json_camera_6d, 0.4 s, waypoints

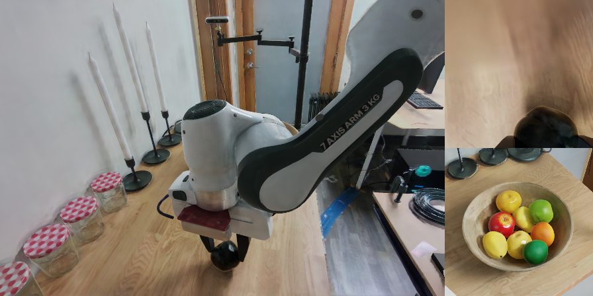R 9 227 527, 11 86 49, -92 -10 38, 65. Camera 503, -9 -86 -51
{"arm": {"position": [0.009, 0.227, 0.527], "rotation": [-0.373, 0.497, -0.784, -0.921, -0.099, 0.376], "gripper": 0.065}}

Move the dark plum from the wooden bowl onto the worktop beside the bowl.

{"arm": {"position": [-0.002, 0.224, 0.537], "rotation": [-0.381, 0.496, -0.780, -0.920, -0.122, 0.372], "gripper": 0.059}}
